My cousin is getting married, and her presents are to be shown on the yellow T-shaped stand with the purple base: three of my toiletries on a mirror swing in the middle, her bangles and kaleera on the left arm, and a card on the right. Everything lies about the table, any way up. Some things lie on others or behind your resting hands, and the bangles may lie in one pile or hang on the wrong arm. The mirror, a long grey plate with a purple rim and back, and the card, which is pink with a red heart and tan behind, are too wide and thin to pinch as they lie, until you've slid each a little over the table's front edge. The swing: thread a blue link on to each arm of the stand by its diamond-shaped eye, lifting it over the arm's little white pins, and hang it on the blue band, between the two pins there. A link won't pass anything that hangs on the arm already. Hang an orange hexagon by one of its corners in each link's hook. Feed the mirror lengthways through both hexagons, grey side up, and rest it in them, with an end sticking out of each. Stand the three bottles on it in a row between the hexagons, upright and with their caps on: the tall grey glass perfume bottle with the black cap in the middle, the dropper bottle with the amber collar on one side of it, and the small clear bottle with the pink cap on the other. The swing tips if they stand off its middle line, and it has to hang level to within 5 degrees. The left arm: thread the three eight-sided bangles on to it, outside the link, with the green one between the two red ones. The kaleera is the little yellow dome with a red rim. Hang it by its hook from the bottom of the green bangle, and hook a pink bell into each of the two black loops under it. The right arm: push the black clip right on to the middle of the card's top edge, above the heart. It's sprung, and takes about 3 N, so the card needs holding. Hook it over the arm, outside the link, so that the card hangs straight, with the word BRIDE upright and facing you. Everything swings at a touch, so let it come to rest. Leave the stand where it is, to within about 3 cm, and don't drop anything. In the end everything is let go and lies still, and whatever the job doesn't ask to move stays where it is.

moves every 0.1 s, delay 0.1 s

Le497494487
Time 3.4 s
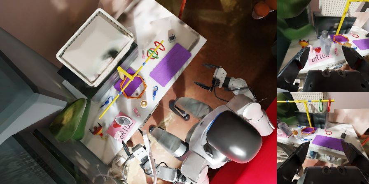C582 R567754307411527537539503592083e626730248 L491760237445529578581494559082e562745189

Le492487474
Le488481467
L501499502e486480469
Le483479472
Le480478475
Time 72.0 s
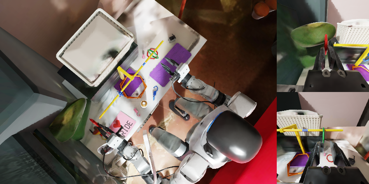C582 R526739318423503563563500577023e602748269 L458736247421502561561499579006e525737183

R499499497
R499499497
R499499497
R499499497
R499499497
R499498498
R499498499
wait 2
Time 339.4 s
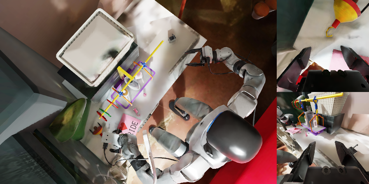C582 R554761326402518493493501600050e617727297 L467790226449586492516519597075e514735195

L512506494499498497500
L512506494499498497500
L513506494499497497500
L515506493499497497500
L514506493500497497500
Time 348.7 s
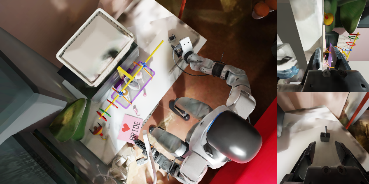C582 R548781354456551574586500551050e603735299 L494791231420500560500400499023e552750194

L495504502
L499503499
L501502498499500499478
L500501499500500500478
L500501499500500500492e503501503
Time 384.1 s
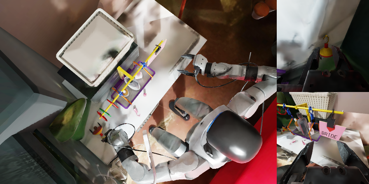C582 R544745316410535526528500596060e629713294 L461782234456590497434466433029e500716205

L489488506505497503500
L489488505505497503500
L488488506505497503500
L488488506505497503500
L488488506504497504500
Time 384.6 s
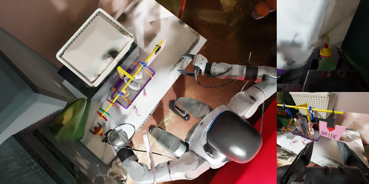C582 R544745316410535526528500596060e629713294 L461782234457590497434466433029e500716205

L488488506504498504500
L488488506504497504500
L488488506505497503500
L488488505505497503500
L489488506505498503500
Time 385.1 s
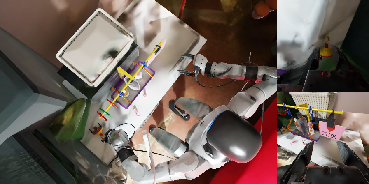C582 R544745316410535526528500596060e629713294 L461783234457590497434466433029e500716205

L488487505504497504500
L487487504504497504500
L488488505504497504500
L488488506504497504500
L488488506504497504500
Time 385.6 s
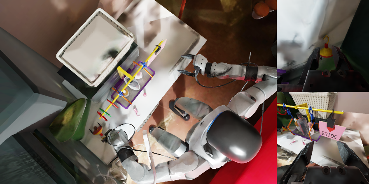C582 R544745316410535526528500596060e629713294 L461782234457590497434466433029e500716205

L489488506505497503500
L489488506505497503500
L489488506505497503500
L489488506505497503500
L489488506505497503500
L489488506505497503500
L488488506505497503500
L488488506505497503500
L490490504503498503500
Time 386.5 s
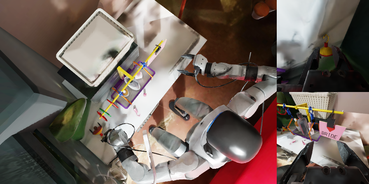C582 R544745316410535526528500596060e629713294 L460782234456590498435467432029e500716205

L492491504503498503500
L492491504503498503500
L492492504503498503500
L493492504503498502500
L492492503503498502500
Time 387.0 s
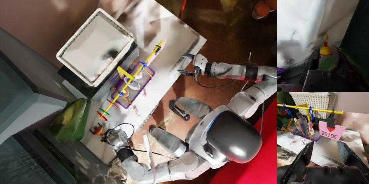C582 R544745316410535526528500596060e629713294 L460781235456590498435466432029e500716205

L493493503503498502500
L493493503503498502500
L493492503503498502500
L493492503503498502500
L493492503503498502500
L493493503503498502500
L493493503503498502500
L494494503502499502500
L494494503
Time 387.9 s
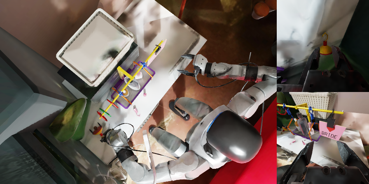C582 R544745316410535526528500596060e629713294 L459781235455589499436467431029e500716205

L495495503
L495495502
L495495502
L495495502
L495495502
L495495502
L495495502
L495495502
L496496501
L497497501
L498498501
L498499500
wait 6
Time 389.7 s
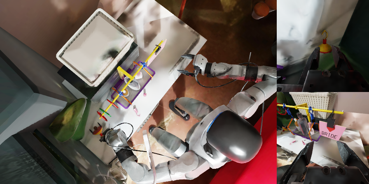C582 R544745316410535526528500596060e629713294 L458780235454589500436467430029e500716206

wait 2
L494510501
L489521501
L486525498
L486524496
L488519495
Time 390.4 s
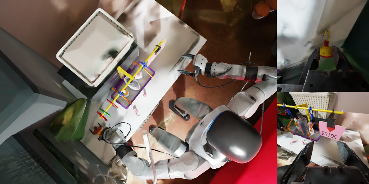C582 R544745316410535526528500596060e629713294 L455786237455589501436468430029e501719210

L490516495
L493509494
L497504496
L499501497498501501472
L501501499499501500472
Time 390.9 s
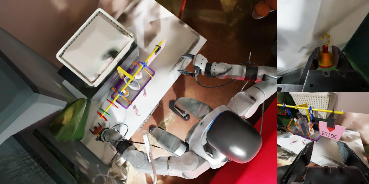C582 R544745316410535526528500596060e629713294 L452791236454589500437468429022e501722215

L501501499499501500486e498496502
L501501499499501500487e499496502
L502502498499500499487
L501502498499500500487
L500493498
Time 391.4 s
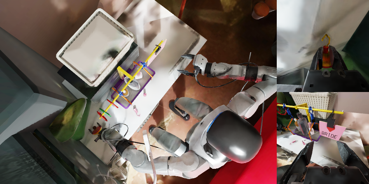C582 R544745316410535526528500596060e629713294 L452791236454589500436467430014e501720215

L501485499
L502478500
L503477502
L504486503
L504495502
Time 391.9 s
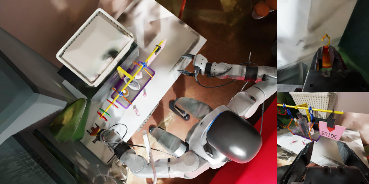C582 R544745316410535526528500596060e629713294 L451783235453588499437465431014e500716212

L503500502
hold
hold
hold
L505497502506495496490
L509495504511490492490
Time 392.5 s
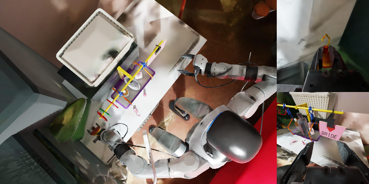C582 R544745316410535526528500596060e629713294 L452782235454589500437467430014e499715211

L512494506515487490490
L514496506515486488490
L515496506516486488490
L515495507516486488490
L514494506516486489490
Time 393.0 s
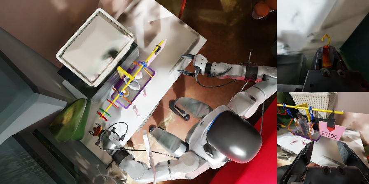C582 R544745316410535526528500596060e629713294 L456780237466593510449491414014e500714207

L515494509517487489490
L515494510517487489490
L514492511518486489490
L513491511518486489490
L512491511518486488490
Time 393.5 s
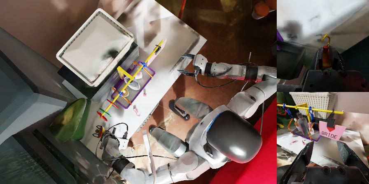C582 R544745316410535526528500596060e629713294 L462777238477594525469517407014e501714200

L512491512518487488490
L511491511518486488490
L510490510518486488490
L511489512518487488490
L510488512518487488490
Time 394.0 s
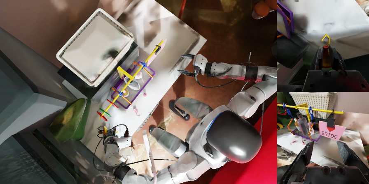C582 R544745316410535526528500596060e629713294 L466775241485589542493542409014e503714195

L509488512518487488490
L508487512519487487490
L508487512519487487490
L507486511519486487490
L506486510519486488490
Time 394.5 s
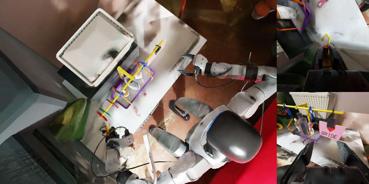C582 R544745316410535526528500596060e629713294 L470772244491580560519560422014e505715191

L506485512519487487490
L506485512519488487490
L504485511519487487490
L504486510519487487490
L503485511519487487490
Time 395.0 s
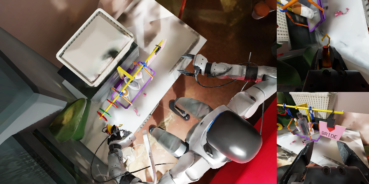C582 R544745316410535526528500596060e629713294 L473768247492566575544570444014e508717188

L503484511519487487490
L503485511519487486490
L503486511519487486490
L501486510519487486490
L500486510519488486490
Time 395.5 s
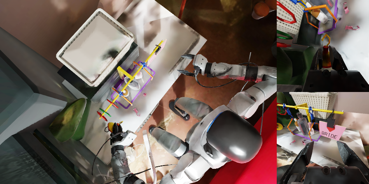C582 R544745316410535526528500596060e629713294 L475765250488548587566569471014e510719186

L500486510519488486490
L500485509518487486490
L499486508518487486490
L498487508518487485490
L497487507518487485490
